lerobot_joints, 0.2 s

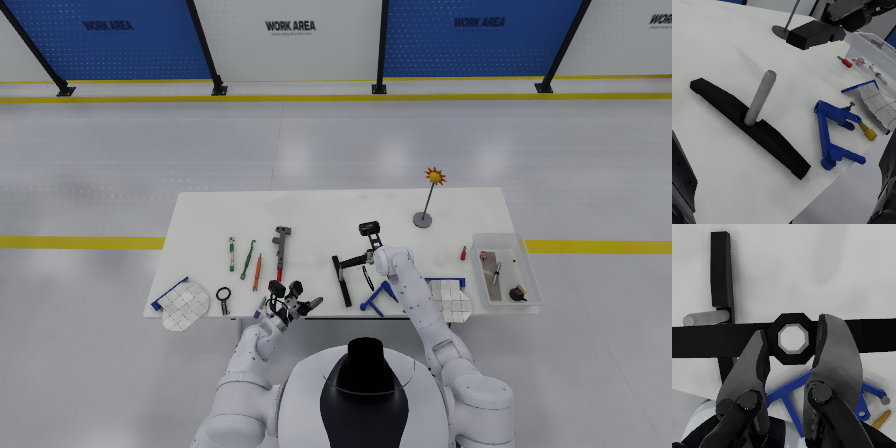R joints -49 -85 61 -92 -73 18 81, 536 -57 183, 53 23 -81, 28 -96 -9, 30. L joints 96 -65 -81 -94 50 -36 5, 416 149 149, 74 -67 3, -62 -65 44, 119. Camera -94 26 1335, 55 3 -84, 2 -100 -3
{"right_j1.pos": -49.4, "right_j2.pos": -84.8, "right_j3.pos": 60.8, "right_j4.pos": -92.1, "right_j5.pos": -72.9, "right_j6.pos": 18.3, "right_j7.pos": 80.5, "right_grip.pos": 25, "left_j1.pos": 95.7, "left_j2.pos": -65.1, "left_j3.pos": -80.8, "left_j4.pos": -94.3, "left_j5.pos": 49.7, "left_j6.pos": -35.7, "left_j7.pos": 4.6, "left_grip.pos": 100}

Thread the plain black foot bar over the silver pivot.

{"right_j1.pos": -51.6, "right_j2.pos": -84.9, "right_j3.pos": 53.7, "right_j4.pos": -94.9, "right_j5.pos": -76.9, "right_j6.pos": 24.7, "right_j7.pos": 77.0, "right_grip.pos": 0, "left_j1.pos": 95.7, "left_j2.pos": -65.1, "left_j3.pos": -80.8, "left_j4.pos": -94.3, "left_j5.pos": 49.7, "left_j6.pos": -35.7, "left_j7.pos": 4.6, "left_grip.pos": 100}
